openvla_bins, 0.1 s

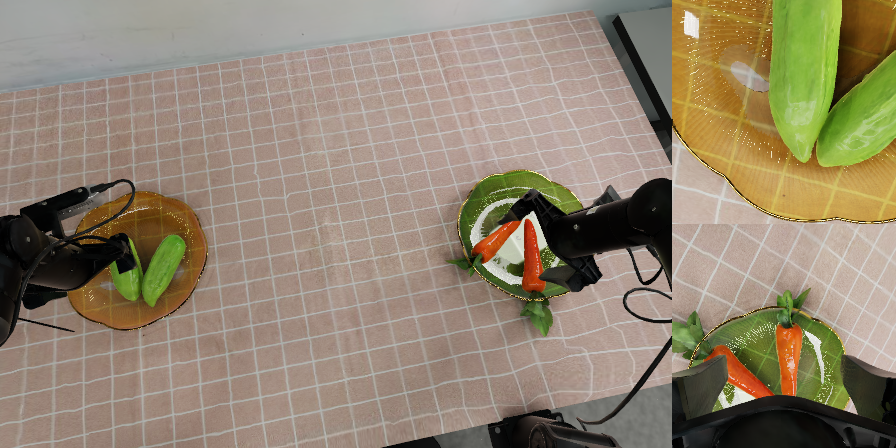R 296 34 666, -28 21 94, -60 -80 0, 100. L -357 75 643, -7 24 97, 91 -38 16, 99. Camera 767, 2 -34 -94

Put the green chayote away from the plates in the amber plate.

128 128 128 128 128 128 250 128 128 128 128 128 128 250
